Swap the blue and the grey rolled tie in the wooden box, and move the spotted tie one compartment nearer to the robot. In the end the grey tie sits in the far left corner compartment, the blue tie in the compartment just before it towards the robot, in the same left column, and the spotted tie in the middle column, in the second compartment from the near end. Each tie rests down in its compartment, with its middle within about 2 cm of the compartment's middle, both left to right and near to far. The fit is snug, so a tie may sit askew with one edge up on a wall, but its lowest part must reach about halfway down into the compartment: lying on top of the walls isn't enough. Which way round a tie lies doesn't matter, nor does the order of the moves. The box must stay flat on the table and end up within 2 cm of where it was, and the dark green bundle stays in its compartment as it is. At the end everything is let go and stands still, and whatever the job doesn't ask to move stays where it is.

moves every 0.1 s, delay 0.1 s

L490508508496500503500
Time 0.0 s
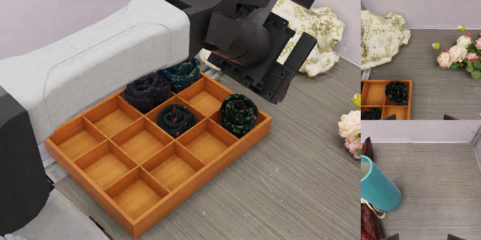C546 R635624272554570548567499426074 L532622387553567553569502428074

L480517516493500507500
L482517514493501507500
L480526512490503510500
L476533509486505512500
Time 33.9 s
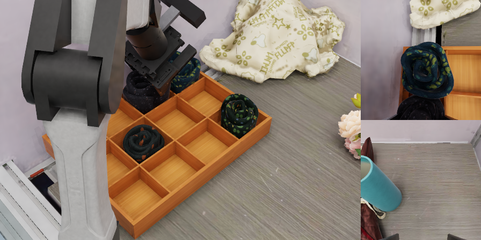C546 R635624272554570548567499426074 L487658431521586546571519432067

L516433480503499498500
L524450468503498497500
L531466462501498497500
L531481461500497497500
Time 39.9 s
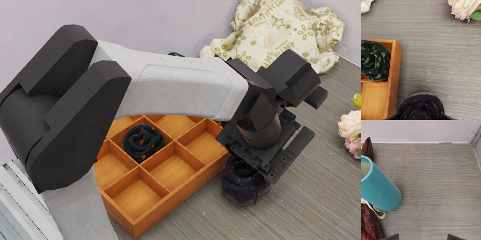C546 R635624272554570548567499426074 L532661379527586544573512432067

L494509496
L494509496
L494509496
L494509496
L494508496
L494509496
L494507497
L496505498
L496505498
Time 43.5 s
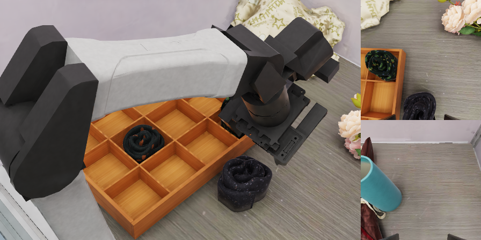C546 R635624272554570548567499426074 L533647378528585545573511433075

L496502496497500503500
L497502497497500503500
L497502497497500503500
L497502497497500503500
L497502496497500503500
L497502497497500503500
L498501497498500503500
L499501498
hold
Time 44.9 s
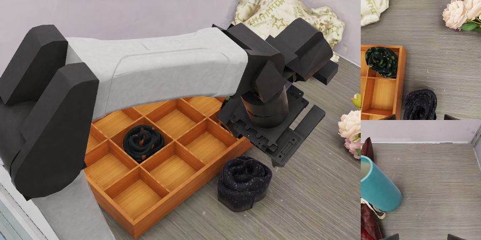C546 R635624272554570548567499426074 L531647379525586544574512434075

L483503527497502504500
L483502527496505503500
L485502527496505503500
L482501532496505503500
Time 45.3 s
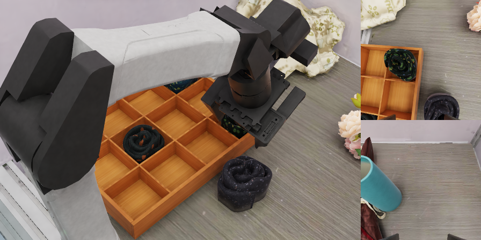C546 R635624272554570548567499426074 L524647390520587545576515437075

L482502532496506503500
L484502529496507502500
L482502531496506502500
L481502532496506502500
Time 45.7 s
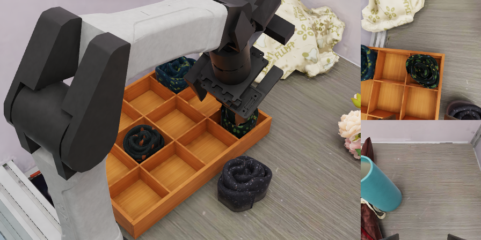C546 R635624272554570548567499426074 L517647401517588543576516438075

L483502531496506502500
L482503532497506502500
L482503532496506502500
L483504530496506502500
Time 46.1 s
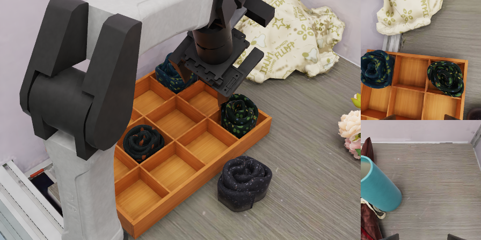C546 R635624272554570548567499426074 L510646412514589543576517438075

L481504532496506502500
L480504532496506502500
L483504528496506502500
L484504526496505502500
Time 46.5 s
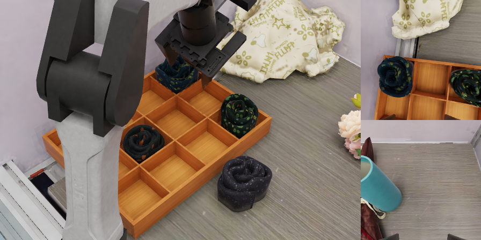C546 R635624272554570548567499426074 L505646422512590542576519438075

L487505521496505501500
L489506518496505501500
L491507513496505500500
L492507510496505500500
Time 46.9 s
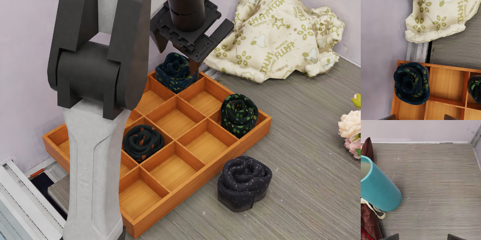C546 R635624272554570548567499426074 L499645431510590541576520438075

L495507509496505500500
L496506509496504500500
L496506509496504499500
L495507508497504499500
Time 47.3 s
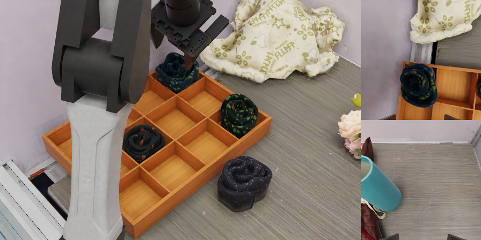C546 R635624272554570548567499426074 L498645434509591541575520437075

L495507506497504499500
L498505503498503499500
L502503502499503499500
L503503501499503498500
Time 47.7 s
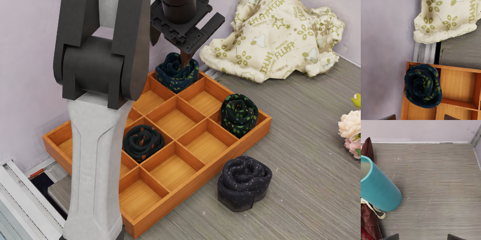C546 R635624272554570548567499426074 L496645435509591540575520437075

L502503501499503498500
L501503502499503498500
L502503501499503498500
L503503501499503498500
L503503501499503498500
L502503501499503498500
L502503501499503498500
L502503501499503498500
L502503501499503498500
L502503501499503498500
L502503501499503499500
L501503501
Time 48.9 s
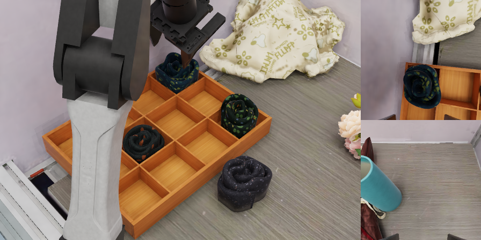C546 R635624272554570548567499426074 L497645435511591540574519435075

L500503502
L500503502
L500503502
L508508513500499501500
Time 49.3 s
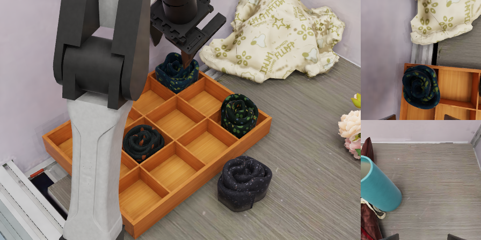C546 R635624272554570548567499426074 L497645435511591540573519435075

L516513523501498502500
L519515526502498502500
L518518522501497502500
L516515518502497502500
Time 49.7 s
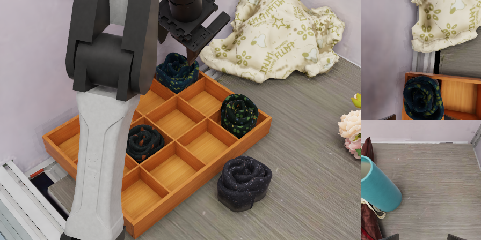C546 R635624272554570548567499426074 L501650441512592538572519434075

L513511520503496502500
L508507515503496502500
L504508512503496501500
L501509508502497501500
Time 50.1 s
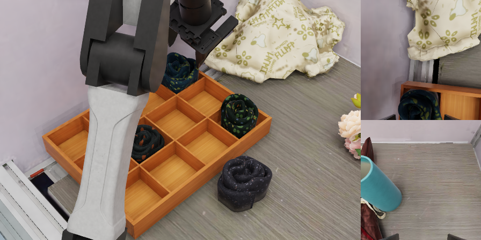C546 R635624272554570548567499426074 L504653445511592538572519434075

L500510508502497501500
L499513507502497502500
L499514507501497502500
L499515507501497502500
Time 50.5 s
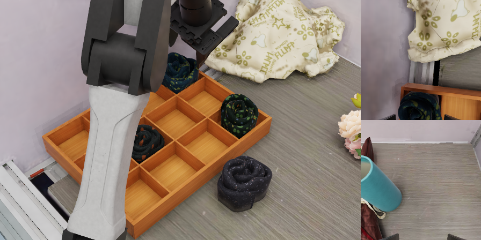C546 R635624272554570548567499426074 L505654446511591539572519434075

L498517506501497502500
L498516506501497502500
L498514505501497502500
L497513504501497502500
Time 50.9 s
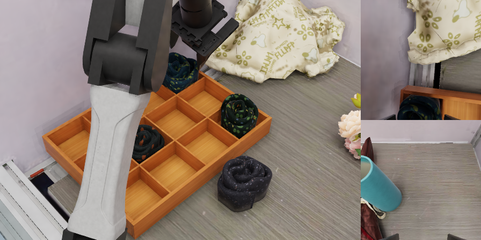C546 R635624272554570548567499426074 L505656447512591540572520434075

L497512502500497502500
L497512502500497502500
L497511501500497502500
L496511501500497502500
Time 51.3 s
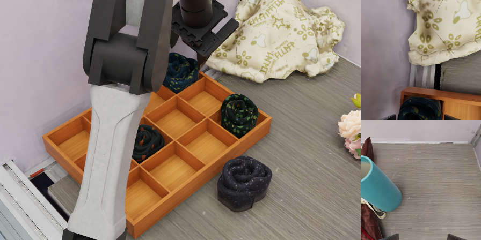C546 R635624272554570548567499426074 L505656447512591540573520434075

L496511501500497502500
L497511501500497502500
L497511501500497502500
L497511501500497502500
L497511501500497502500
L497511501500497502500
L497511501500497502500
L496509501500497502500
L497506501
L499503501
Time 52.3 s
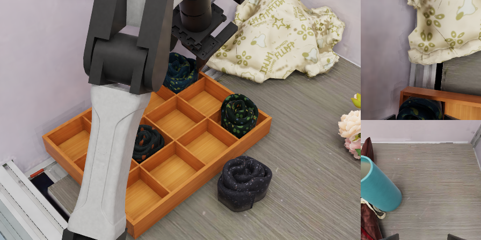C546 R635624272554570548567499426074 L504659447510591540573521435075

hold
hold
L500500501
L500499502
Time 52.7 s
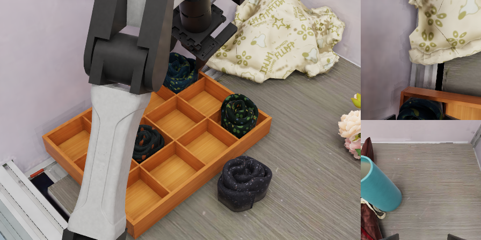C546 R635624272554570548567499426074 L504659447509591540573521435075

L500503503
L500506505
L500504505
L501504505
L501504505
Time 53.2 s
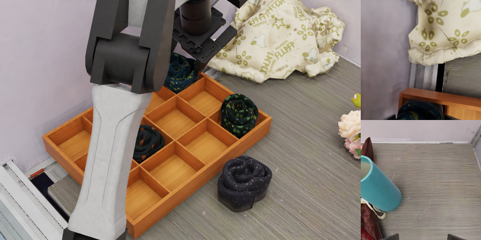C546 R635624272554570548567499426074 L504661448509591540574521436075

L501505506
L500507506
L501507505
L501506505
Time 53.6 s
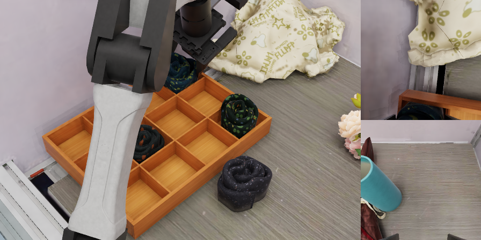C546 R635624272554570548567499426074 L505662449509591540574521436075

L501504504
L500502502
hold
hold
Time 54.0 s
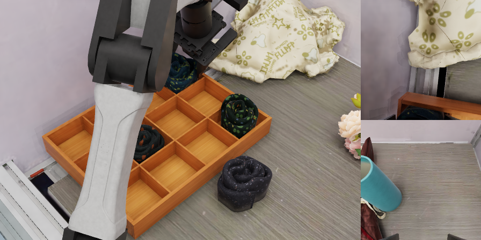C546 R635624272554570548567499426074 L505663449509591540574521436075

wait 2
L500500500500501500495
L500500500500501500495
L500500500500501500493
L501500500500501500493
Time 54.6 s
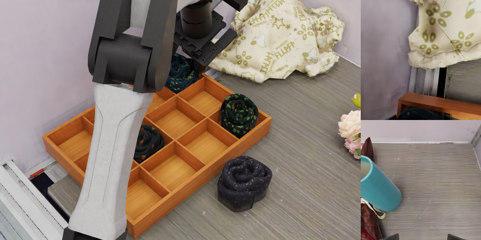C546 R635624272554570548567499426074 L505664449509591540574521436071

L501500500500501500495
L501500500500501500493
L501500500500500500495
L501500500500500500495
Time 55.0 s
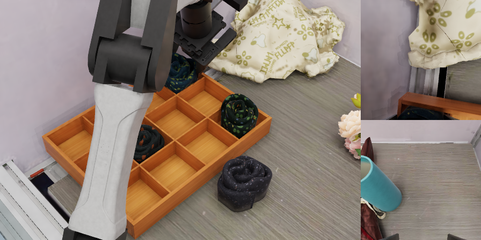C546 R635624272554570548567499426074 L505664449509591540574521436070

L500500500500500500507
hold
hold
hold
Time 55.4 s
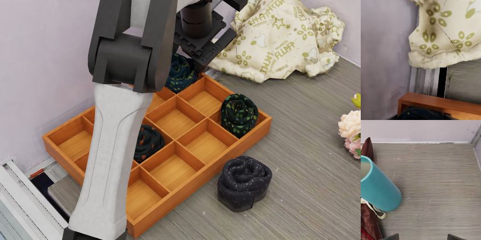C546 R635624272554570548567499426074 L505664449509591540574521436070

L499490501
L499480501
L499468500499500499500
L500458499499499499500
L494445493503500498500
L489439487506501496500
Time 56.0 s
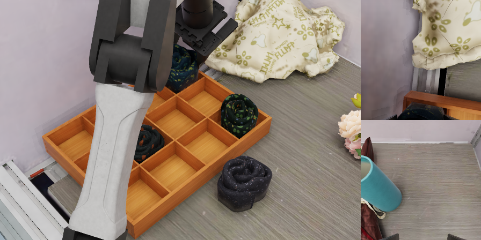C546 R635624272554570548567499426074 L505657450509591540574521436070

L480450476509502493500
L472453467512502491500
L473459469514502490500
L481464483517503490500
